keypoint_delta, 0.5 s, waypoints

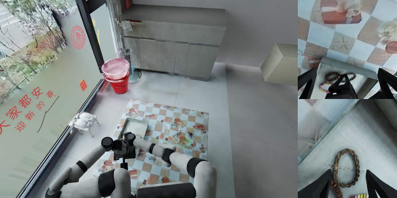R -210 1123 536, -13 99 6, -46 -11 88, 51. L -189 1000 381, -4 100 1, -99 -4 -11, 90. Camera 1148, -3 74 67, 100 3 0

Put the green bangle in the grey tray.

R498465501500500496495498504 L500500500504500500496500500
